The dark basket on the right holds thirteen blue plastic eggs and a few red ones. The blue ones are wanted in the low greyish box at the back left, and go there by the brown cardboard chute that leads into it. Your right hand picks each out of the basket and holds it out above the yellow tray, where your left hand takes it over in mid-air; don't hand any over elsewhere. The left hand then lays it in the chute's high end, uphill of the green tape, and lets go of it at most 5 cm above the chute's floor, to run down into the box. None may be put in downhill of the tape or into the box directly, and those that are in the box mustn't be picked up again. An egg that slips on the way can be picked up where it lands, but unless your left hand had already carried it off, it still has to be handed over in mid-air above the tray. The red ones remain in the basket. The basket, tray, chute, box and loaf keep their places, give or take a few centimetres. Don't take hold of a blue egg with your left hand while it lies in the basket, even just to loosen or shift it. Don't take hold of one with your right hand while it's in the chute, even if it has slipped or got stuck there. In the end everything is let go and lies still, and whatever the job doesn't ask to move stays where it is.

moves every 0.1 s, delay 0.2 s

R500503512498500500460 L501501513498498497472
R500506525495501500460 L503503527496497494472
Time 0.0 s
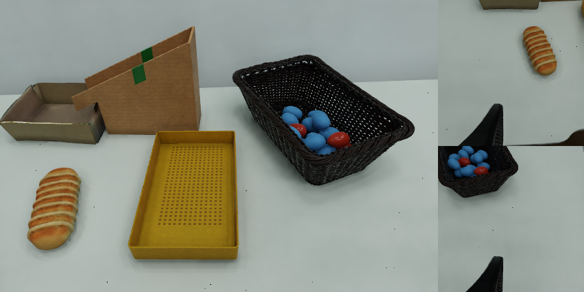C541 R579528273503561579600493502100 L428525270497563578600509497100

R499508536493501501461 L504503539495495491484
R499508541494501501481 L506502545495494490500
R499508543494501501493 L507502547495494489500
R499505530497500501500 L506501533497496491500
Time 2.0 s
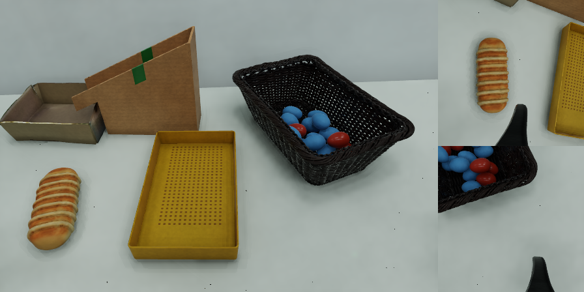C541 R575543318501587550600497503046 L438533321513583554595474518073

R490508528496497500500 L517501530497498492500
R487510530495497500500 L521502533497498492500
R483513535493496500500 L525505538495497490500
R487510524495497500500 L519504527496498492500
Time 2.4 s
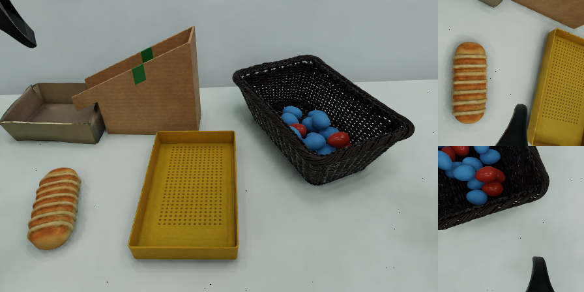C541 R572546327500589546600497505046 L443535329518584551593468521073

R486511522494498500500 L520504526496498492500
R484513525493497500500 L523505528495498492500
R481516531492497500500 L528506533493498491500
R486512521494498500500 L521504523494499493500
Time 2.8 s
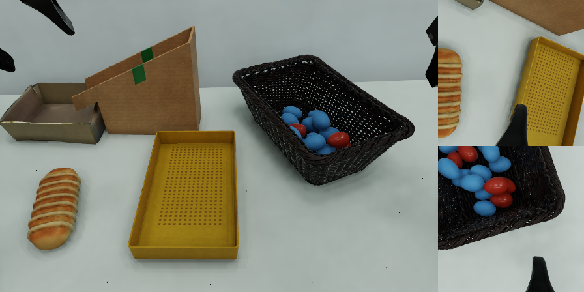C541 R567550337499592539600497509046 L449537341524585547589462525073

R486512521494498500500 L522505523494499493500
R484513524493498500500 L525506526494498492500
R480516529492497500500 L529507532493498490500
R485512519494498500500 L522505521494498492500
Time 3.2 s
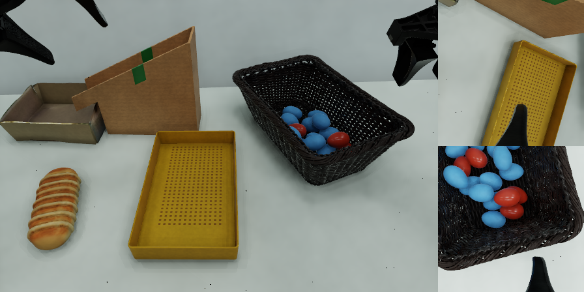C541 R562555346498595533599498512046 L456540350529586542586457528073

R485513519494499500500 L522505522494498493500
R484514523493499500500 L524506526493498492500
R483516527492499500500 L527506530492497491500
R487513519494499500500 L521505521494498493500
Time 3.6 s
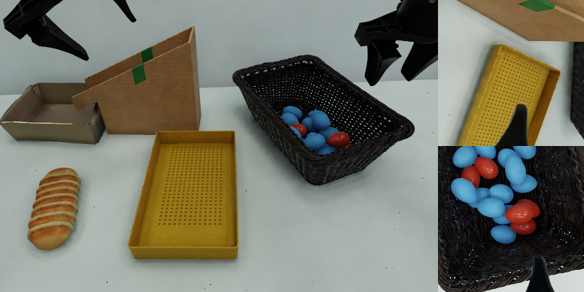C541 R557560353498597526599498514046 L462543359534586537582453533073

R490511516494499500500 L518504517494498494500
R491509515495500500500 L516503516495498494500
R492508515495500500500 L515502516496498495500
R493507511496500500500 L514502513496498495500
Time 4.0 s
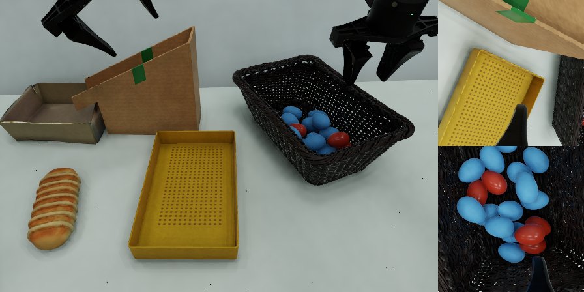C541 R554565361498598520599499515046 L468546367538586533578451539073

R494506509496500500500 L512501511496499496500
R494504507497500500500 L511501508497499496500
R495504506 L510500507497499496500
R495503505497500500500 L509500506498500497500
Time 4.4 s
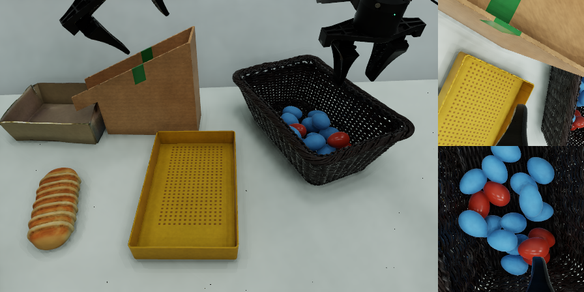C541 R552567365498599516599499515046 L471547372540586531576450542073

R495503506 L509499506498500497500
R495503506 L509500506498500497500
R496502503 L508499504498500497500
R497501501 L507499501498500497500
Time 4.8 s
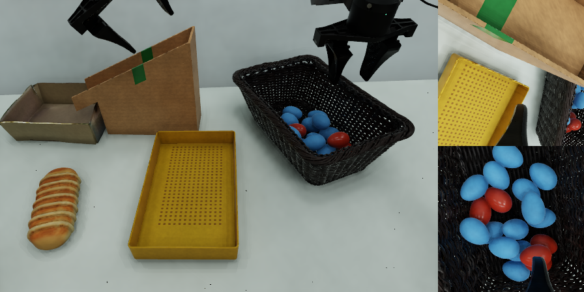C541 R551568367499599514599499516046 L472548375542586530574449543073

R498500500 L506498499
R498500500 L505497499
R498499499 L505497500
R498499499 L505497500
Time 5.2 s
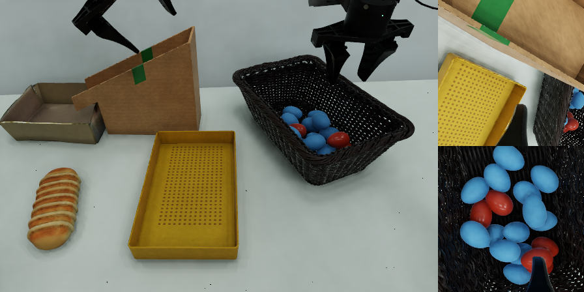C541 R551569368499599513599499516046 L473549375543586528573449544073

R498499499 L504498499
L503499499
hold
hold
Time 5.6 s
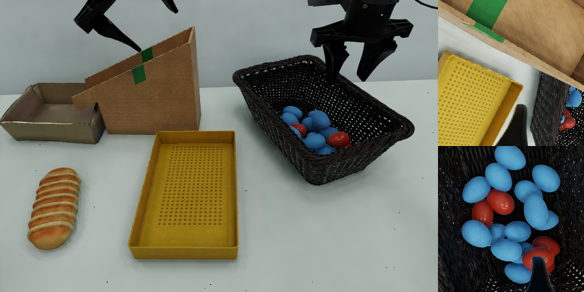C541 R550569368498599513599499515046 L474548375544585528573448544073

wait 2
R497510502501495500494
R494519504503491499494
R492531506505487499500
R490540507506485499500
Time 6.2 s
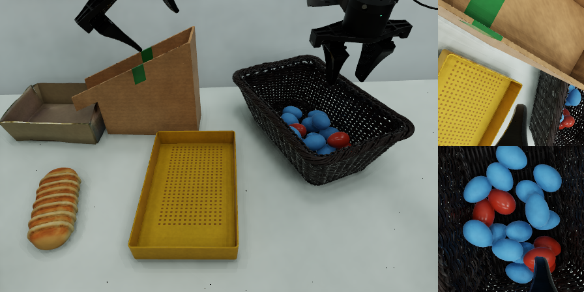C541 R550570368498599513599500517042 L474548375544585528573448544073

R492542509506485499500
R494538509505486499500
R496529508505489499500
R498523507503493500500
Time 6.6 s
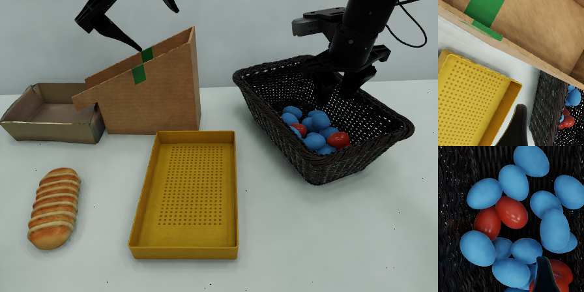C541 R547582370497598517595498531041 L474548375544585528573448544073

R498519506502496500500
R499517505
R499510505
R500506507
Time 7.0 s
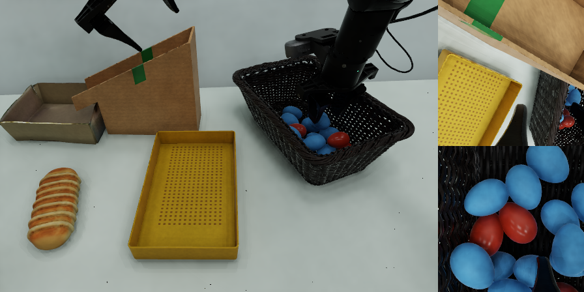C541 R546590371496598518593497538041 L474548375544585528573448544073

R499505507503499500500
R499506507503499500500
R499508506
R499508506
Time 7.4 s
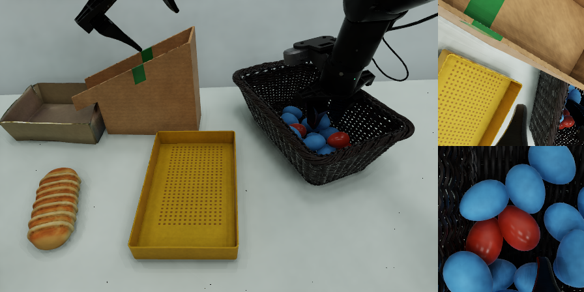C541 R546593371496598518593497538041 L474548375544585528573448544073

R499506506
R500503506
R500500506
R500499505
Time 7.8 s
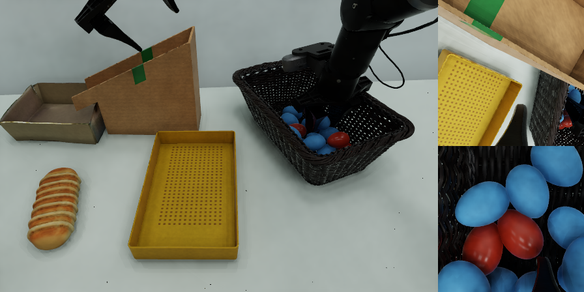C541 R546596372496598518593497538041 L474548375544585528573448544073

R500498505
R500498504
R500499504
R500499504
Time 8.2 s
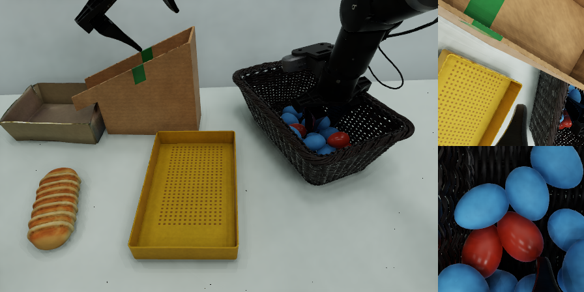C541 R546596372496598518593497538041 L474548375544585528573448544073

R500499502
hold
hold
hold
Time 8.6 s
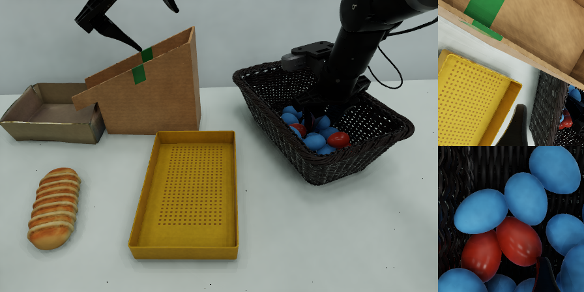C541 R546596373495598520592497538041 L474548375544585528573448544073

hold
R500500500500500500492 L498500494497497496500
R500500500500500500492 L497499488494495491500
R500500500500500500485 L495499483491493487500
R500500500500500500485 L494496483491492486500
R501492498500500500485 L492494484491492486500
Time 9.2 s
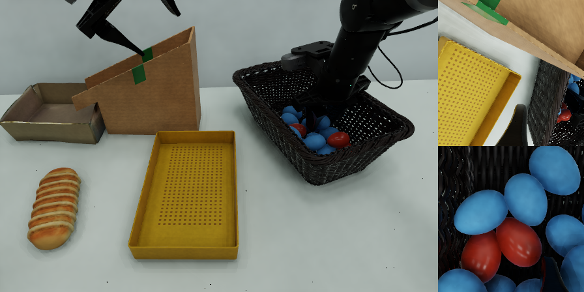C541 R546596373495598520592497538034 L475549373547585526570447547073

R501484496500500500485 L493494483491492486500
R498471493500500505492 L494495483491493486500
R495460491500501509492 L495495483491493486500
R494467491499501509492 L496495487494495490500
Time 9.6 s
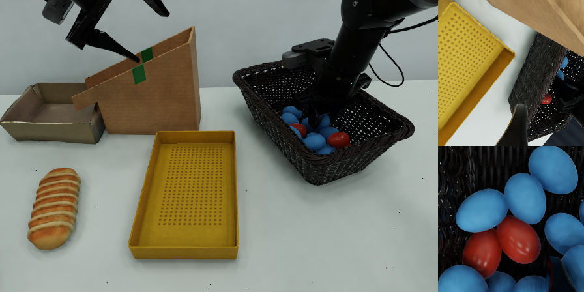C541 R546594373495598521592497539026 L473548368558578522554443562073

R487472489499501511490 L496496488495496491500
R478476485499501513490 L497496488495496491500
R470475481499501515490 L496496487495496491500
R476480487500501512490 L497496490496497493500
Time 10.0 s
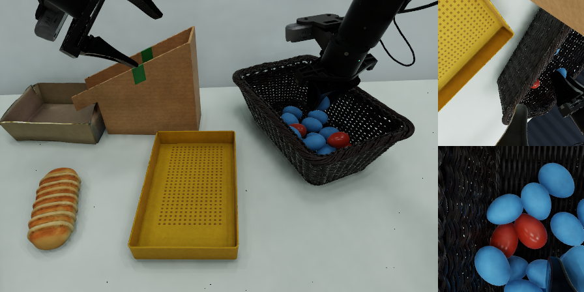C541 R543584372486596522592504538026 L472548364565573520543442569073

R472480489501501512490 L497496490496497493500
R467481488501501514490 L496496489496497492500
R461480485501501516490 L496496487495496491500
R469484489501501512490 L497496490496497493500
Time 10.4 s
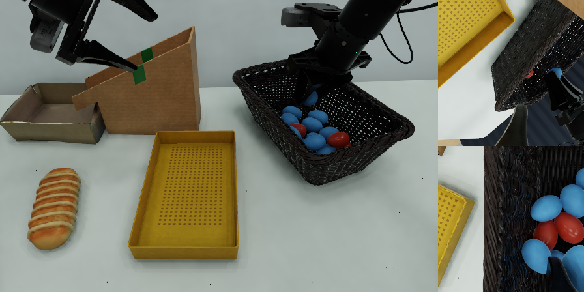C541 R533577367472593522591519537026 L472548360571568519534443575073

R469484489501501512490 L497496490496497493500
R466483488501501514490 L497496489496497492500
R461481485501501516490 L497496487495496491500
R469485489501501512490 L498496489496497493500
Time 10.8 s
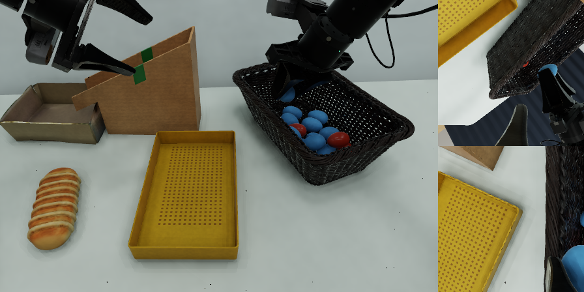C541 R522572363459588523588531536026 L472548357575563519526445580073

R469484489501501512490 L498496489496497493500
R467483488501501514490 L498497488496497492500
R462481485501501516490 L499497487495496490500
R470484489501501513490 L499497490496497492500
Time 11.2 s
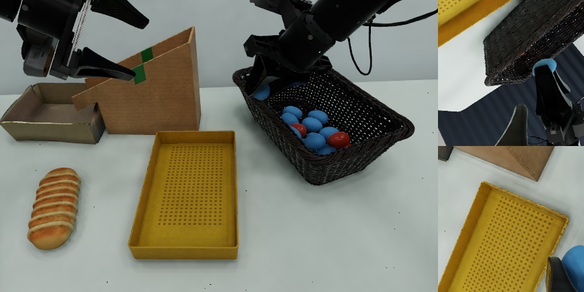C541 R512568359449582524584542536026 L472548355578559519519448583073

R469483488501501513490 L500497490496497492500
R466481488501501514490 L501497489496497492500
R464480487502501515490 L502498488495497491500
R470482489501501512490 L501498490496497493500
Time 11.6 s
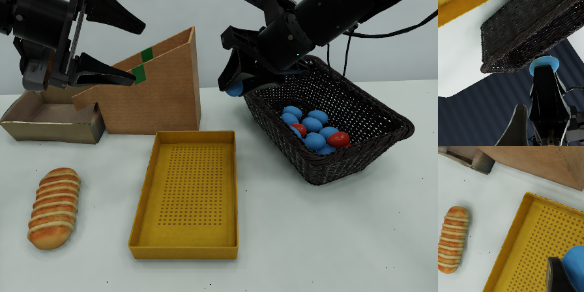C541 R500563355436572526576555535026 L472548351583553519510452587073

R474483490501500510490 L502498493498498495500
R479484492501500509490 L503498495
R481485492501500508490 L503498496
R484486493500500507490 L503499497
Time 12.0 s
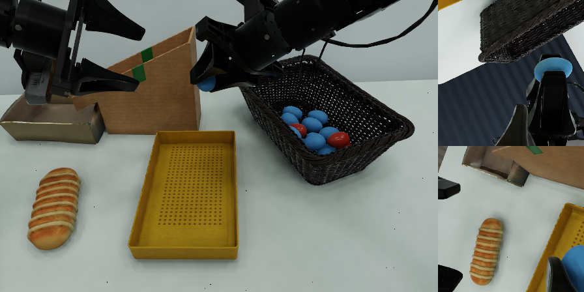C541 R490559353428564528569563535026 L473549349585548520504456590073

R486488493500500506490 L504499496
R488489493500500505490 L503500497
R489490494500500504490 L503500497
R491491495500500504490 L502500497
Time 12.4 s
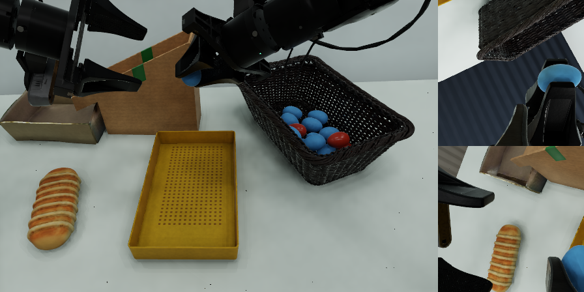C541 R486556351425559529566567534026 L474549349586547520503456590073

R491491495500499504490 L502501497
R491491495501499504490 L501501498
R493492495501499503490 L501501498
R495494496 L500501498
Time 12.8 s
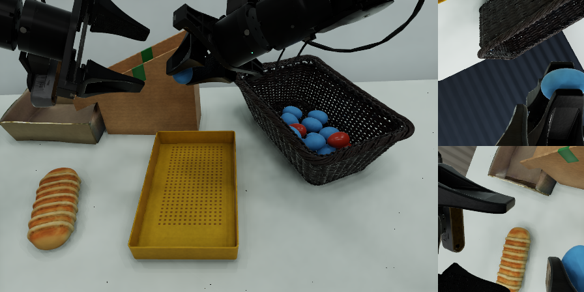C541 R483555351423557530564569534026 L475549348586547520503456590073

R497495497 L500501498
R498495497 L500501498
R499496497 L500501498
R498496497
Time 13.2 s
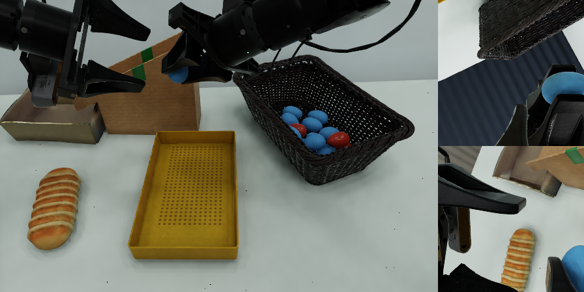C541 R482554350422555530563570535026 L475549348586547520503455589073

R499496498
R499497498
R499498498
R499499498
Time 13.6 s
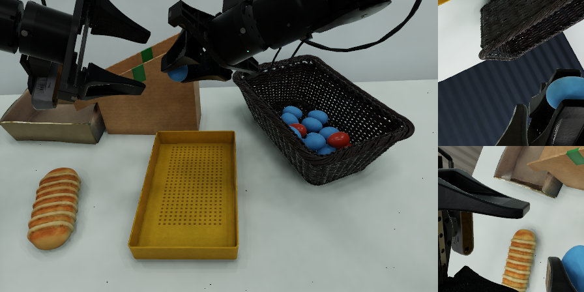C541 R482553350422555530563570535026 L475549348586547520503456589073

R499499498
hold
hold
hold
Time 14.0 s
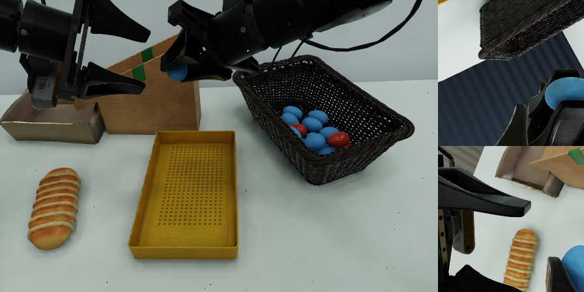C541 R482553350422555530562570535026 L475549348586547520503455589073

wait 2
L508503502500500500492
L515506504500500500492
L516507504500500500495
L514508505
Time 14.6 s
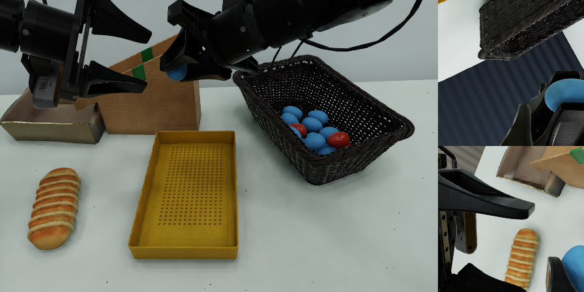C541 R482553350422554530562570535026 L476549348586547520503455589068

L512508506
L511508506
L509507506
L508506505
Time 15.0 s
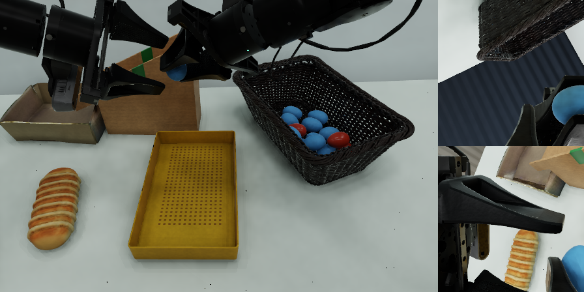C541 R482553350422554530562570535026 L481551349586547520504455589065

L508506505
L508506505
L507506505
L504504505
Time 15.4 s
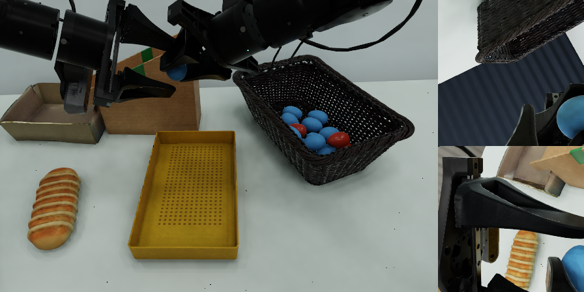C541 R482553350422554530562570535026 L484552349586547520504455589065

L502503504
L500503503
L500502503
L500502503
